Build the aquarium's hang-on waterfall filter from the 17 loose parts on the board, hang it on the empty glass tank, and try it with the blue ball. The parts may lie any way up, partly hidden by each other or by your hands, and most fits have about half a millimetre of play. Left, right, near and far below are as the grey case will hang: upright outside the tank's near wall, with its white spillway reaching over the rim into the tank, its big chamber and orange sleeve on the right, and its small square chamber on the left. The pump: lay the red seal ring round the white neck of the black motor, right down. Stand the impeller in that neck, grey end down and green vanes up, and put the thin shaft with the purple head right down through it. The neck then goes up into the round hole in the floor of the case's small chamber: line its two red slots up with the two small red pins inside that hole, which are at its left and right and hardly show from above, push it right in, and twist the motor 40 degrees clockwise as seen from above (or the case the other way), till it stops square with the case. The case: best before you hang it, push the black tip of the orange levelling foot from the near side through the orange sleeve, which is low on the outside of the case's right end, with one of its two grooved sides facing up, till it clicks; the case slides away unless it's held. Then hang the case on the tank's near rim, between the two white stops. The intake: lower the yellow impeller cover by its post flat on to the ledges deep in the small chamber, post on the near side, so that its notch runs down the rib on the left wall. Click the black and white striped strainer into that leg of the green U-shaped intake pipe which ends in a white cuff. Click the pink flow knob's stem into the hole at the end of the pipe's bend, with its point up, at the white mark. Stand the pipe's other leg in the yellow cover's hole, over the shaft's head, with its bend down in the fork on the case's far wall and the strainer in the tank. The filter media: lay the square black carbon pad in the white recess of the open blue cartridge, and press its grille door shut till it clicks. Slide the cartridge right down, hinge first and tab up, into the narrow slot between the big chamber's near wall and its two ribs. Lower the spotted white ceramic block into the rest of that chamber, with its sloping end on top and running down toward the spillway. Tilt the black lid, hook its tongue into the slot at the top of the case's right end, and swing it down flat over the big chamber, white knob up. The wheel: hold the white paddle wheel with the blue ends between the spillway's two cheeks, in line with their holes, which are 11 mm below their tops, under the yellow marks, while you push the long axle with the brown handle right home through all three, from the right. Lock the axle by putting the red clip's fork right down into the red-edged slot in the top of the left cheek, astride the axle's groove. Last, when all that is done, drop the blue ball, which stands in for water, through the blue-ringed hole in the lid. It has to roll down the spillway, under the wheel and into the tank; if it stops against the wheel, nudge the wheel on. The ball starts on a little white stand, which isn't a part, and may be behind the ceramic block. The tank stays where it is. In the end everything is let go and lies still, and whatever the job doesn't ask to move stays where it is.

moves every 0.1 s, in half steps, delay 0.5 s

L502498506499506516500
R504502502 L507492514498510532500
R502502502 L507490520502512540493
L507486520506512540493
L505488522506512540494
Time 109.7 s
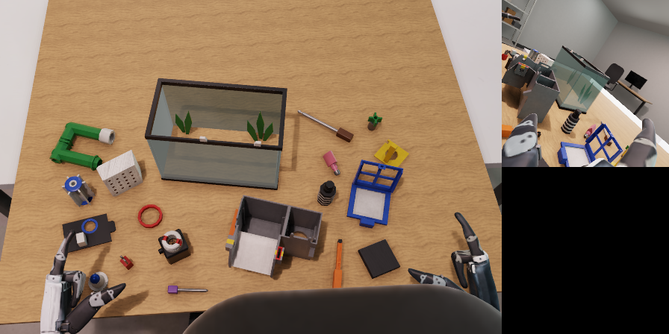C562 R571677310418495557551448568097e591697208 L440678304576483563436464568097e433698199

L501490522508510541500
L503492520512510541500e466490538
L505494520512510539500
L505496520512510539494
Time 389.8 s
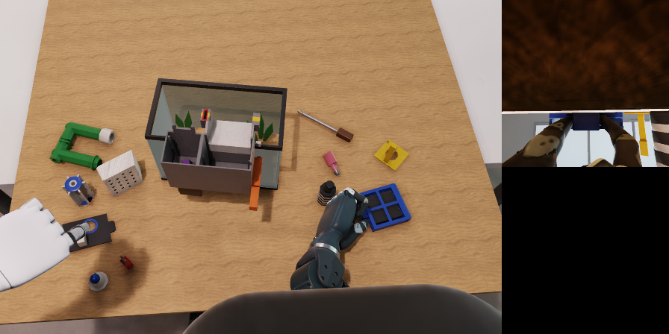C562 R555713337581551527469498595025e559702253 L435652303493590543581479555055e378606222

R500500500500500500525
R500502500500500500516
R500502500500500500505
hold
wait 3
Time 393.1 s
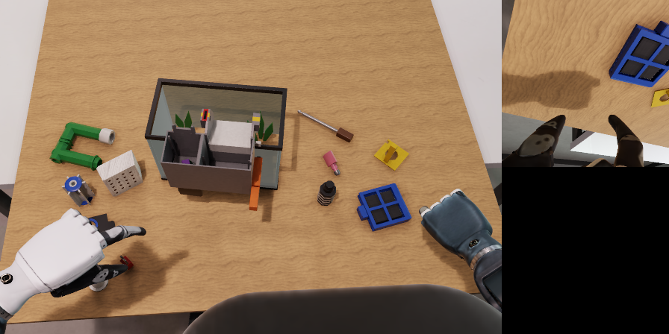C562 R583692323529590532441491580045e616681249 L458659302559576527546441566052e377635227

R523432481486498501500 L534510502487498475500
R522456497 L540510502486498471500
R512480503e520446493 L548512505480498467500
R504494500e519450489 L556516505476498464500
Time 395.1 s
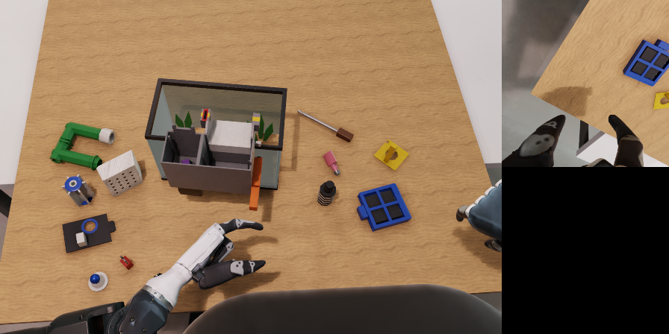C562 R587671314515598514435499576045e640636248 L505676310597523508494492600047e404670263

R502496500 L573512526489500519500
R502496502 L570508530495498520500
L570514530497496524500
L569518526497498524500e601440552
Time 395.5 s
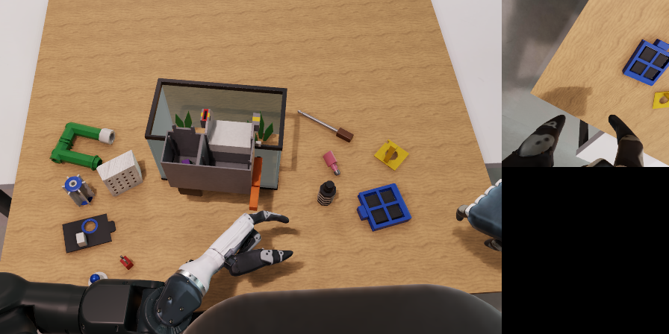C562 R587671314515598514435499576045e641635248 L516680315595530507491507599047e415662282

L568518528501498524500
L566522534502496526500
L560524530502494526500e650356537
L560520530510496527500e653376521
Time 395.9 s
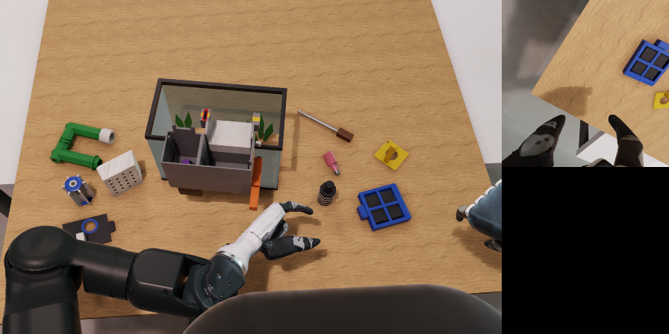C562 R587671314515598514435499576045e641634248 L527686321590544507485516598047e432653295

L562514538520502531500
L558522532513498525500
L536522508505500514500e575480487
L528524502503502510500e565482486
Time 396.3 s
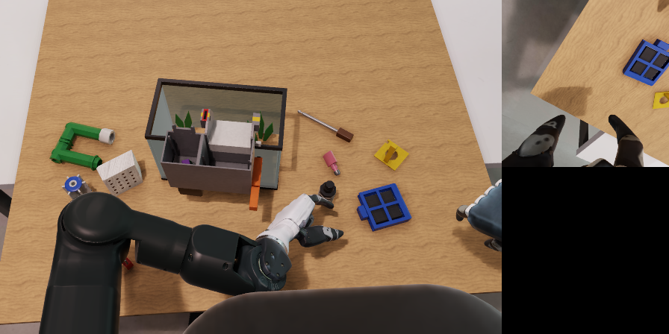C562 R587671314515598514435499576045e641634248 L537694326581558507478519596047e451643303

L523524511505500512500
L523524511505498510500
L522526501502500508500
L516524501502500506500e549490483
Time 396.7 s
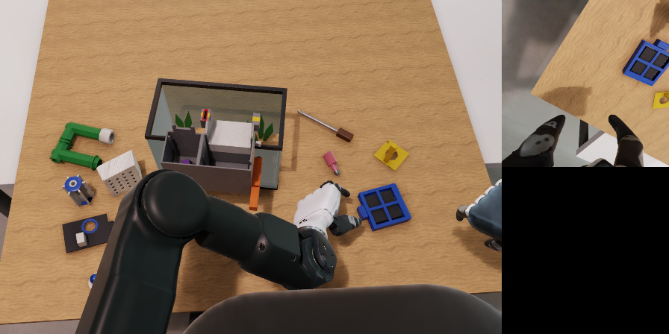C562 R587671314515598514435499576045e641634248 L547698333569571515472508596047e474630304

L512522501500498506500e549484481
L516508503504502506500
L516504505504502504500
L510512503
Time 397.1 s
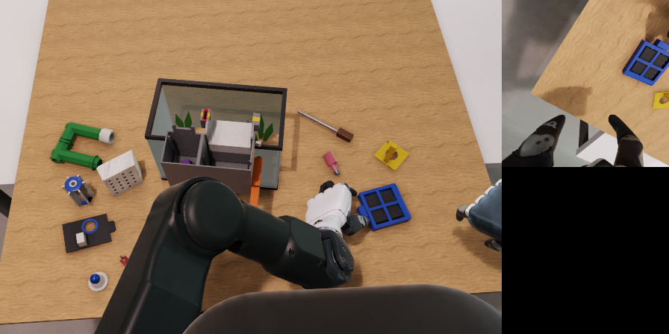C562 R587671314515598514435499576045e641634248 L551702336564575518471502596047e484628302

L508516502502500504500e533498484
L506514498e533492484
L508502496
L506496498
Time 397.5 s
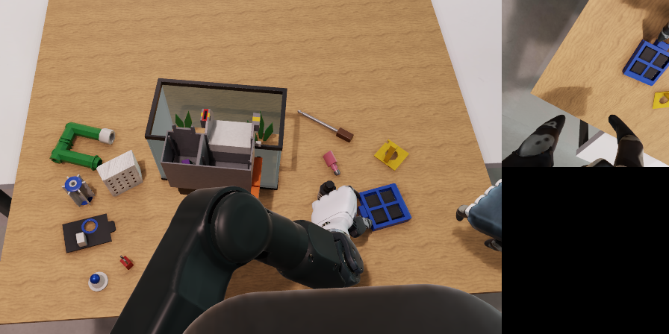C562 R587671314515598514435499576045e641634248 L553705337561577519470501595047e491628299

hold
hold
hold
hold
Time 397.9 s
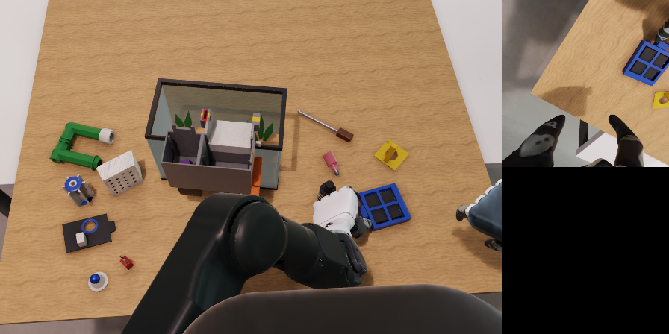C562 R587671314515598514435499576045e641634248 L553708337559578520469499595047e495628297

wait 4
L502514502
L502524506500502500500
L502528504
L500524500500504500500
L502520498
L500518498
L500522496
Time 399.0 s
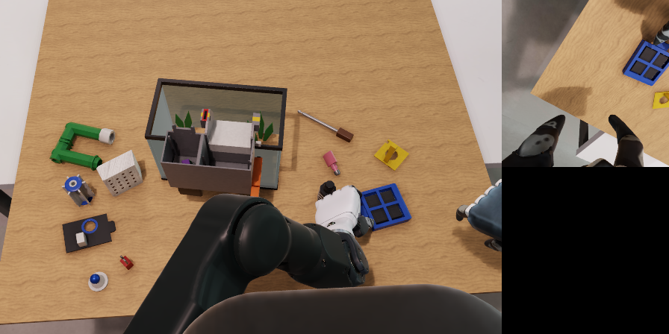C562 R587671314515598514435499576045e641634248 L554708338560578520470499595047e496628296

L500524496
L500520498
L500514498
L500508496
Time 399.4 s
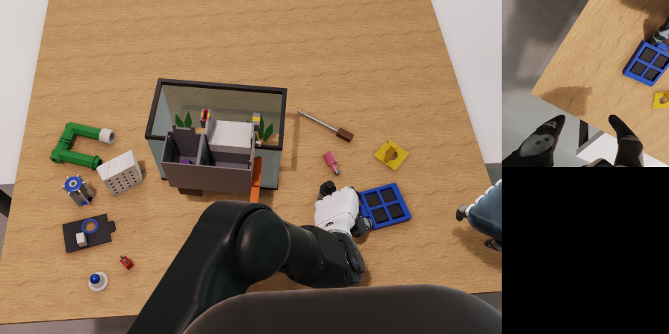C562 R587671314515598514435499576045e641634248 L554712339560577520471498596047e496631296

L500506496
L500506496
L500506496
L500506496
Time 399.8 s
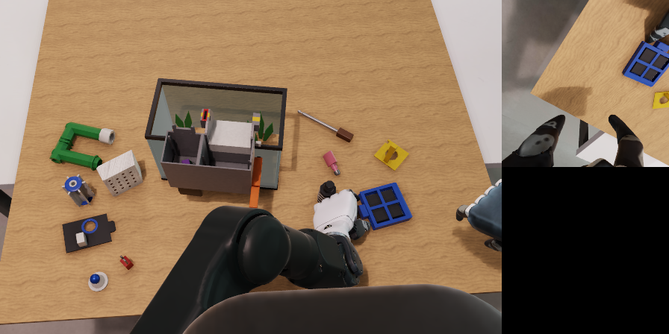C562 R587671314515598514435499576045e641634248 L554715339560577519471499596047e497634295

L498506496
L498506496
L498504496
L498504496498500502460
L498504496498500502460
L500504498500500502480
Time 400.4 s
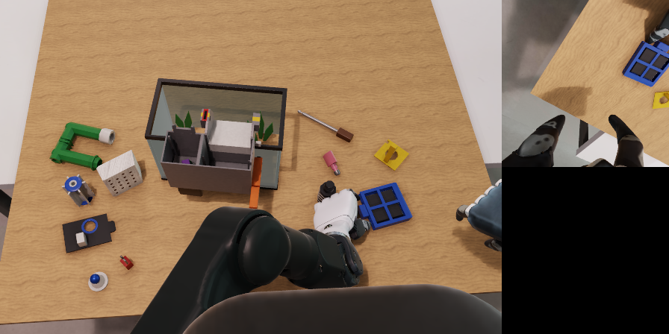C562 R587671314515598514435499576045e641634248 L554715339560577520471498596047e497634295

L498504498500500500480
L498504496498500500480
L496462498
L496422500
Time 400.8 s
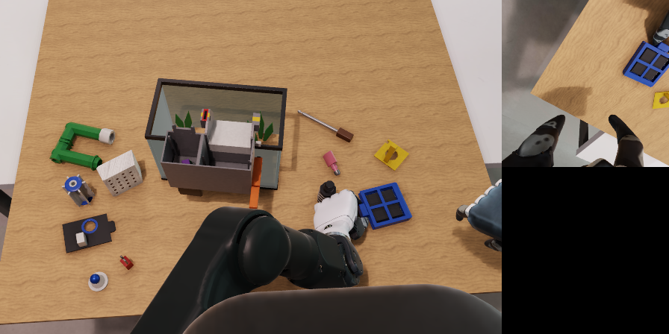C562 R587671314515598514435499576045e641634248 L555715339560577519471498596024e497635295

L498432508
L497456522508498500490
L497486512
L498496504
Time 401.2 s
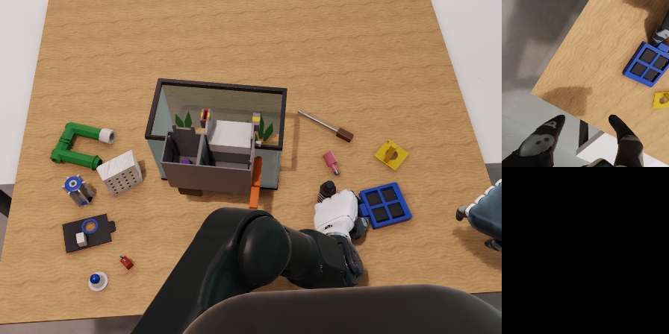C562 R587671314515598514435499576045e641634248 L555715338560578519471499596025e497634296

L498496502
L498496502
L498494504
L498494506
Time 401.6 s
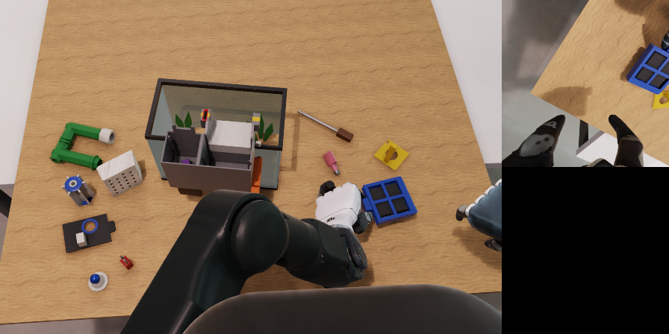C562 R587671314515598514435499576045e641634248 L554706338560578518472500596025e496626297

L500494506
L500496504
L498496504
L498496504
L498496504
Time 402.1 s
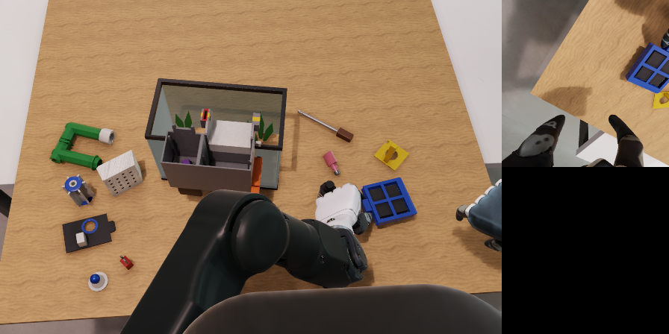C562 R587671314515598514435499576045e641634248 L554706338560578518472500596025e496626297

L498496504
L498496504
L500496504
L500496502
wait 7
L485460515510514501490
L470422530518528499490
L457398545524532497490
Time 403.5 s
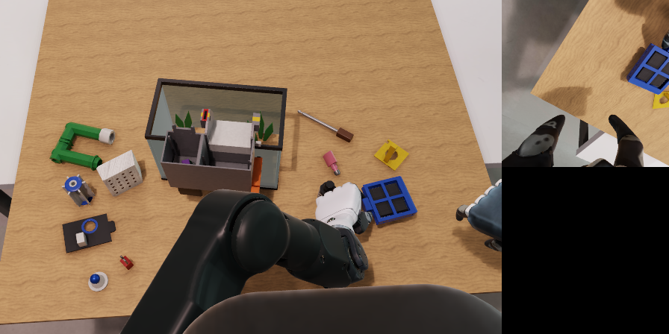C562 R587671314515598514435499576045e641634248 L554706338560578519471499596025e495624297

L447396549526530500490
L448404535524530503490
L450408527524530505490
L451410519524530505490e422436505
L451412515524530505490e414442503
L447420513520528505490
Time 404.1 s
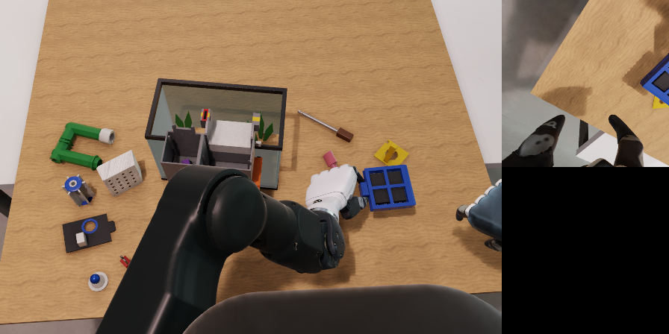C562 R587671314515598514435499576046e641634248 L550692342564575516490488599025e487614300

L447424509521528509490
L450428503523528509490
L450430499523528511490e425454485
L450438495523526513490e421462485
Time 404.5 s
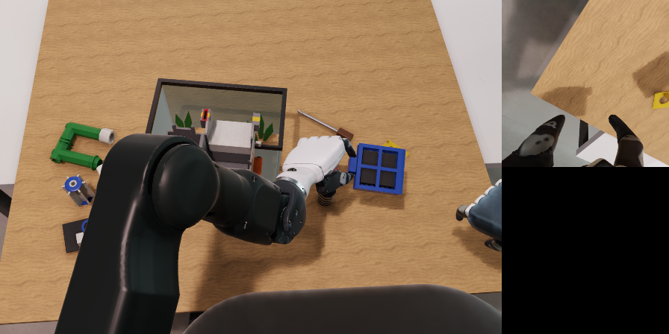C562 R587671314515598514435499576046e641634248 L542675346564576513515471595025e475600301

L446440499523522511490
L448448495523524513490
L450452491523526515490
L451456489525524518490e433474476
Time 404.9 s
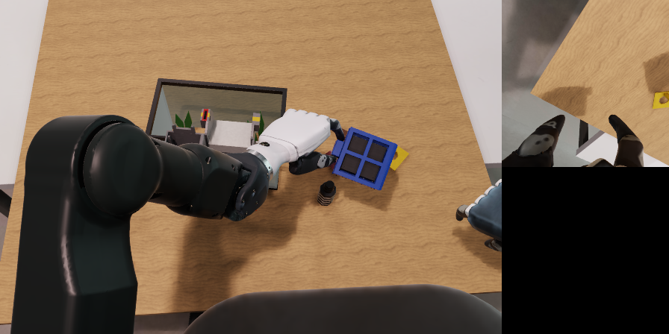C562 R587671314515598514435499576046e641634248 L533661345561578511537459583025e463589299

L451460489525522518490e427480476
L448462493525518516490
L448468493525518518490
L453470489527520520490e450482473
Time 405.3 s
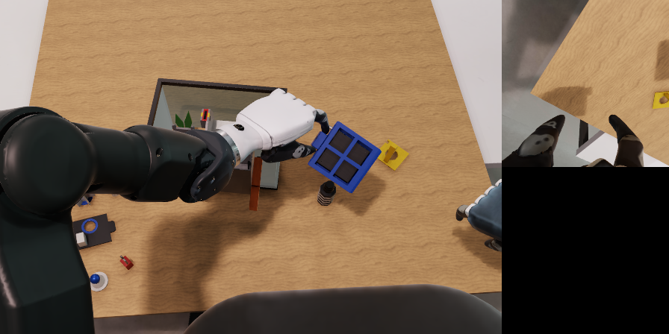C562 R587671314515598514435499576046e641634248 L524651343556582513556451566025e451582295

L454474491527518522490e446488473
L454476497527516520490
L454480497529516520490
L456482497529514522490
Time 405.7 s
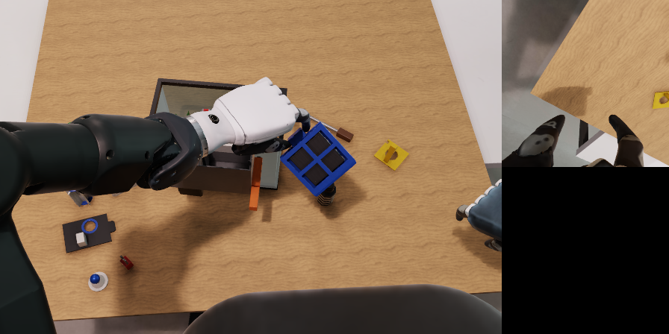C562 R587671314515598514435499576046e641634248 L515644341547586520573449546025e440577291

L458482497529512522490e460494473
L462482500531512522490e455498475
L462482502529510518490
L460490506529508520490
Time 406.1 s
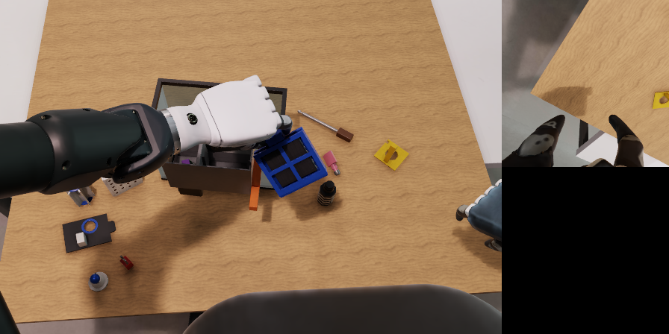C562 R587671314515598514435499576046e641634248 L507640338538587531585455525025e432574285

L463488508533508522490
L465488508533506524490e471498480
L468488506533506524490e467504482
L473484508531506518490
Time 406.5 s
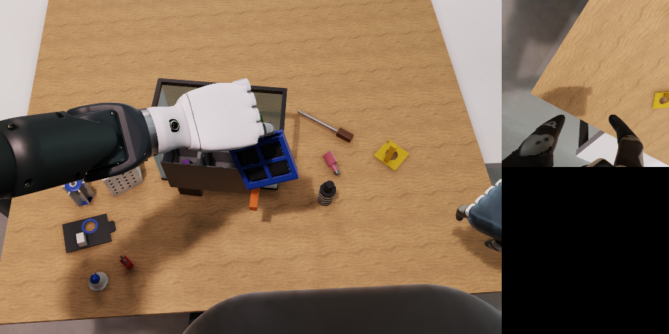C562 R587671314515598514435499576046e641634248 L500637337528585546594465507025e427571280

L473490510529504518490
L484492507519500511490
L490504503510500507490e476518501
L492514504508500506490e473528508
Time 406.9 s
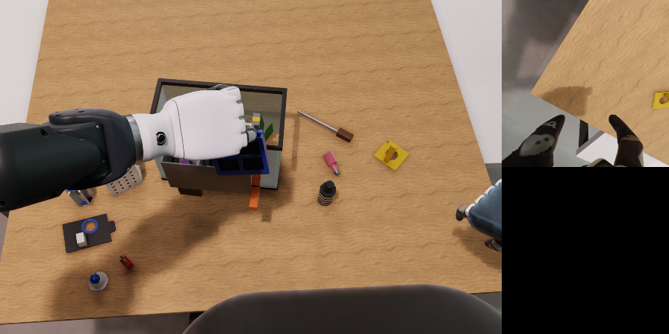C562 R587671314515598514435499576046e641634248 L493635338518576563598482494025e423569277

L490522501506500504490
L492524502504500504490
L494520504506500504490
L492520506506500504490e483526511
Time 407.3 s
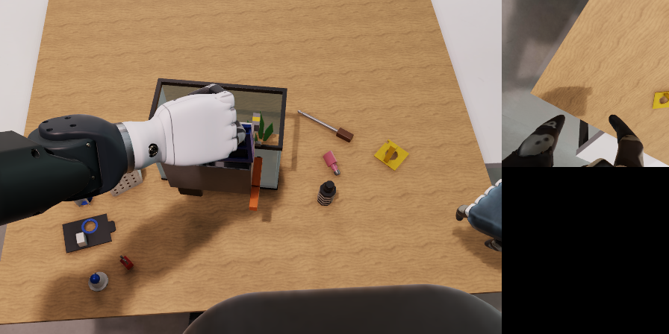C562 R587671314515598514435499576046e641634248 L490633339513566574599493489025e420569274

L494518502e479528509
L494512500
L496508502
L496504502
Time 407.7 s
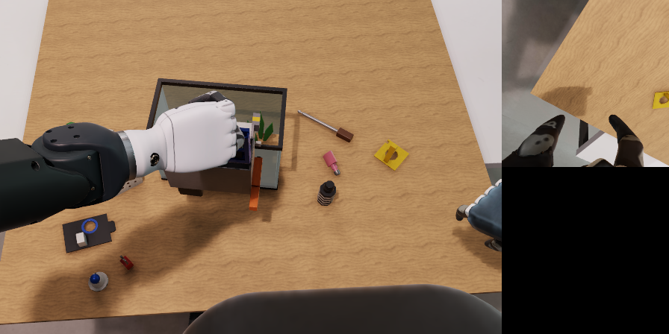C562 R587671314515598514435499576046e641634248 L489635340512562577599496488025e417573275

L496504502
L496504502
L496504502
L498504500
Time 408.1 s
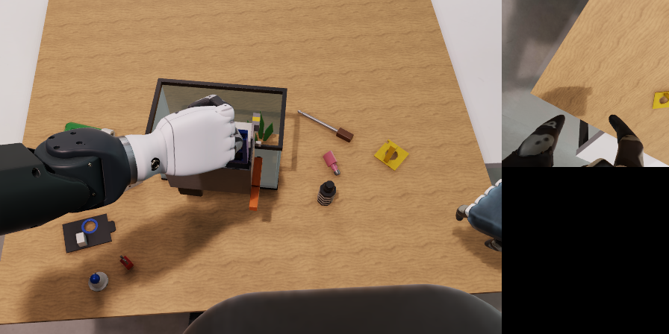C562 R587671314515598514435499576046e641634248 L488637340511561578599497488025e415576277

L498504502
L496504502
L496504502
L498504502
L498504500
L498504500
L496504502
L496504502
L498504502
L498504502
L498504502
L496504500
L496504500
L498504502
L498502502
hold
hold
L498504500
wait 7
L504504504
L506508506502502502490
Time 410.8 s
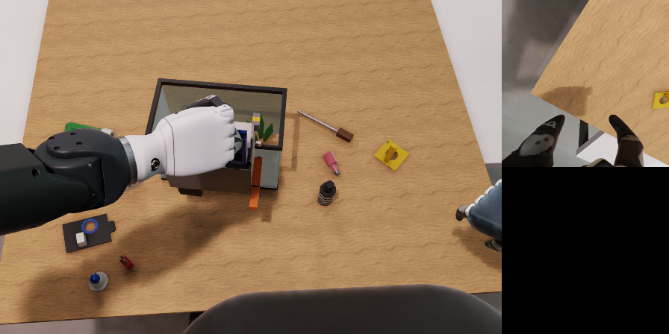C562 R587671314515598514435499576046e641634248 L488637340511561578599498488025e415576277

L508508506
L506510502e491520509
L504512498e487526509
L502512496
L498508498
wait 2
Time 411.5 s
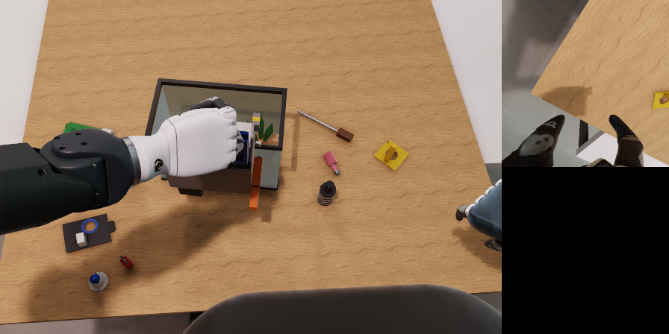C562 R587671314515598514435499576046e641634248 L489639341511561579599499487025e416577278

hold
hold
hold
hold
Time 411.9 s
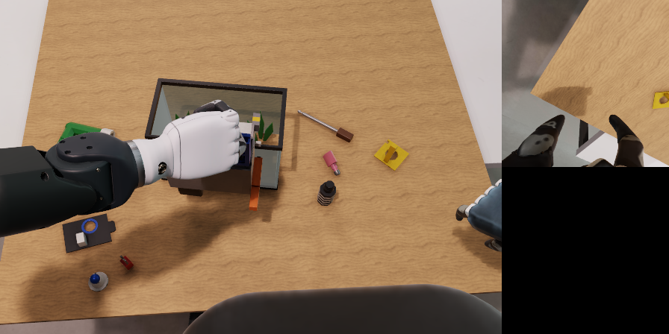C562 R587671314515598514435499576046e641634248 L489640340511561579599499487025e414580279

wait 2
L502500498498500500490
L502502496
L502504496
L502506498e488518503
L500508500e488522505
L500512500
L500514500
L500512500
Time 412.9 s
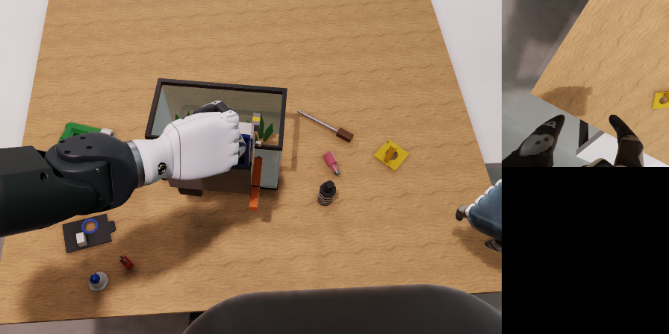C562 R587671314515598514435499576046e641634248 L489641340511561578599499487025e414580279

L500514500
L500516500e490526507
L500514500e488526507
L500500500500500500490
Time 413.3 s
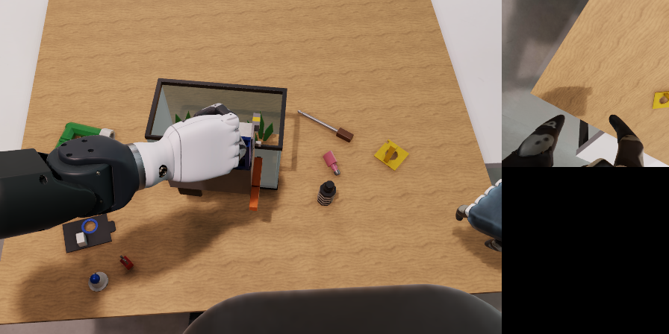C562 R587671314515598514435499576046e641634248 L489642340511561578599499487025e413583280

L500500500
hold
hold
L500506500500500500509
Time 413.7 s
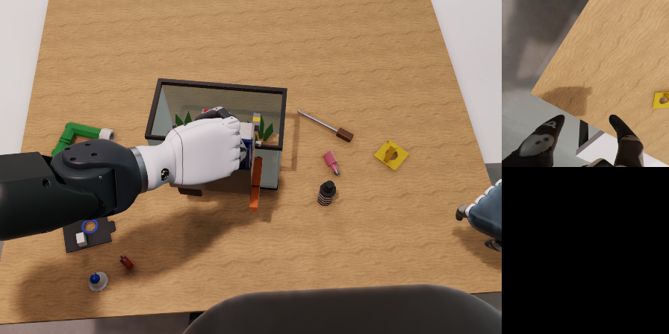C562 R587671314515598514435499576046e641634248 L490644340511561579599499487025e412585281

L500512500
L502516500
L500500500
L500500500
hold
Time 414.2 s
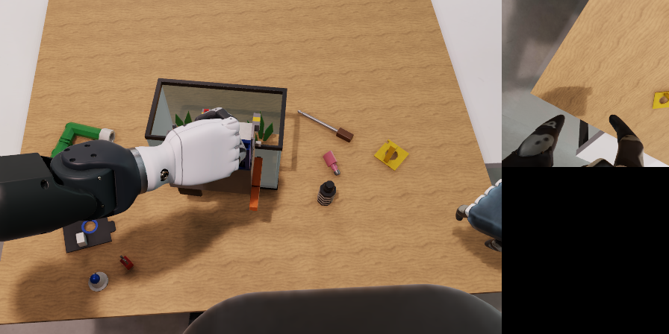C562 R587671314515598514435499576046e641634248 L490644340511561578599499487025e411586281

hold
hold
L500502500500496500500
L502500500500494500500
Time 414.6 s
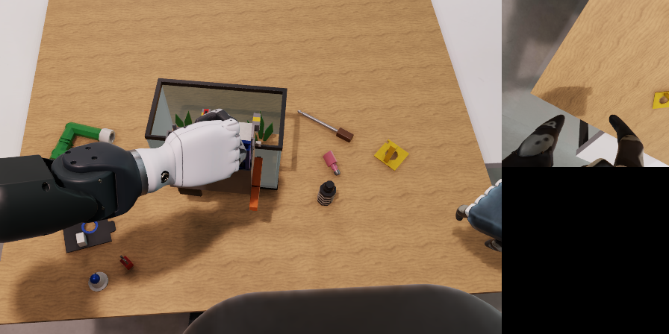C562 R587671314515598514435499576046e641634248 L490644340511560579599499487025e411587281

L502504500
L502508500e492522506
L500514500e488530507
L498514500
L498516500
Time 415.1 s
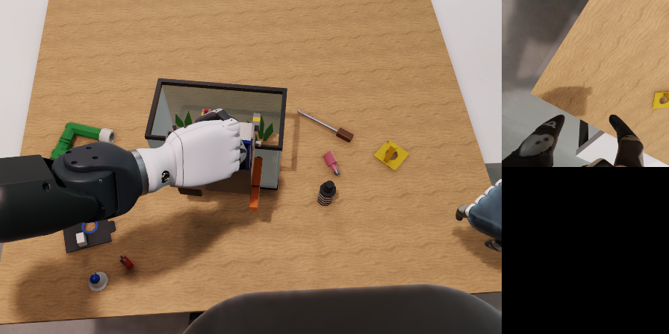C562 R587671314515598514435499576046e641634248 L490645340510561579599499488025e411587281

L500516500
L500516500
L500516500e490528505
L500516500e488532505
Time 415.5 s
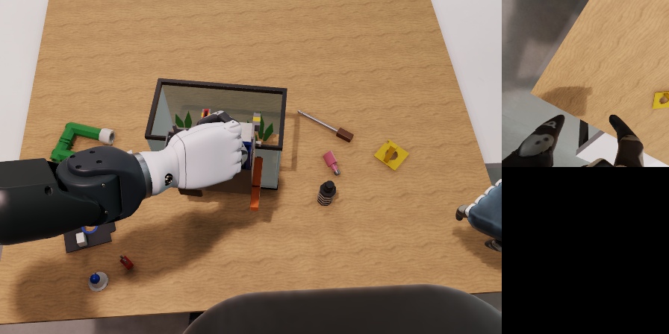C562 R587671314515598514435499576046e641634248 L490646340509560579599499489025e410590282

L500500500
L500500500
hold
hold
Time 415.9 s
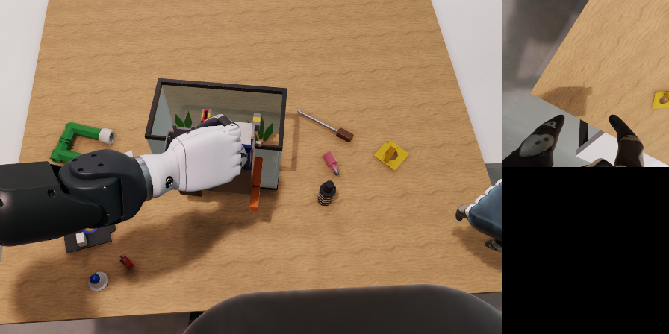C562 R587671314515598514435499576046e641634248 L490648340509560579599499489025e410592283

hold
L500502498502502498500
L500504498504502496500
L498510500
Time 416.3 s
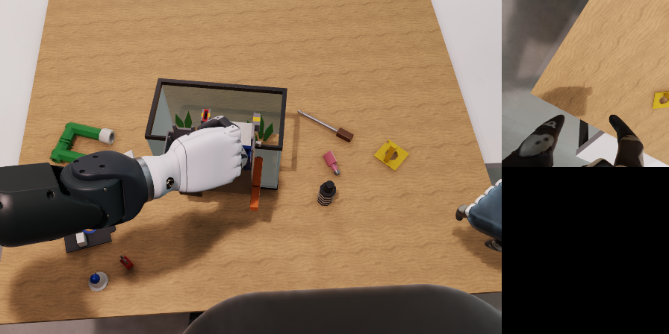C562 R587671314515598514435499576046e641634248 L490649340509561579599499489025e408595283

L500516500
L500516500e494528506
L500512500e492526504
L502512500
L502514500
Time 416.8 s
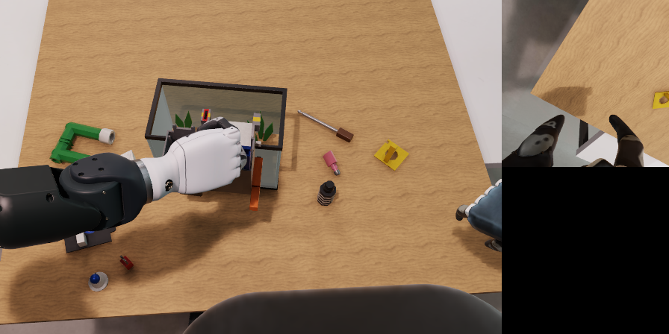C562 R587671314515598514435499576046e641634248 L490649340510559580599499488025e408596283

L500514500
L500516500
L502516500e494528506
L502514502e494530504
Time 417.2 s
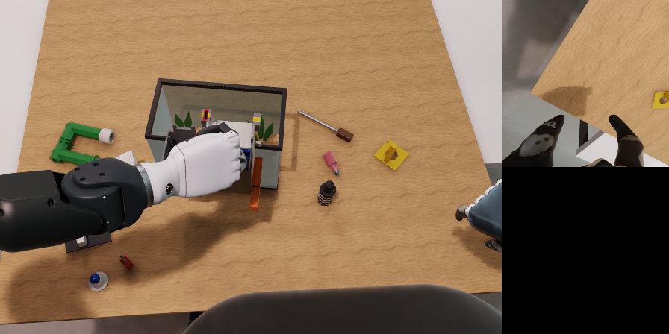C562 R587671314515598514435499576046e641634248 L490652340510559580599498488025e407599284

L500516502
L500518502
L500514502
L500514502
